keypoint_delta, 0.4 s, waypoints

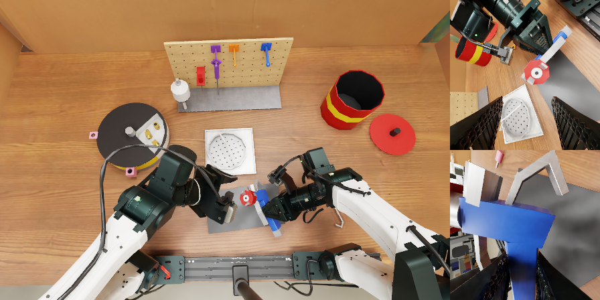R 107 727 80, -74 64 -20, 52 73 43, 28. L -1 633 122, 74 66 17, -29 53 -79, 62. Camera 801, -1 94 34, 100 1 0

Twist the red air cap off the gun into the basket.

R502504502518530525491488500 L518499494487508502490516495
